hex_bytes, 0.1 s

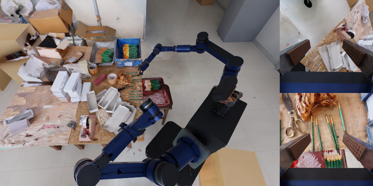R -26 1008 1013, -51 86 3, 5 0 100, 75. L -113 848 300, -58 81 1, -65 -48 59, 75. Camera 1077, -1 80 60, 100 1 0

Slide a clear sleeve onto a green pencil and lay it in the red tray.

80080080080080080001374081D8198777E66A6000
